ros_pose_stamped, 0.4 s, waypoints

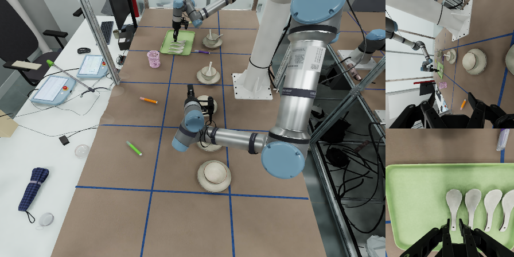R 599 -545 31, 14 -2 -99, 12 99 0, 29. L 425 377 271, 10 -89 -45, -6 44 -89, 87. Camera 385 1103 1016, 2 -57 -82, -100 -4 0
right_pose: {position: {x: 0.5985, y: -0.5453, z: 0.0311}, orientation: {x: 0.060, y: 0.996, z: -0.005, w: 0.068}}
right_gripper: {position: 0.0288}
left_pose: {position: {x: 0.4247, y: 0.3771, z: 0.2706}, orientation: {x: -0.051, y: 0.849, z: -0.525, w: 0.027}}
left_gripper: {position: 0.0870}

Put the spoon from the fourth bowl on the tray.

right_pose: {position: {x: 0.5212, y: -0.4249, z: 0.0777}, orientation: {x: 0.281, y: 0.954, z: -0.092, w: 0.046}}
right_gripper: {position: 0.0342}
left_pose: {position: {x: 0.4247, y: 0.3771, z: 0.2705}, orientation: {x: -0.051, y: 0.849, z: -0.526, w: 0.027}}
left_gripper: {position: 0.0876}
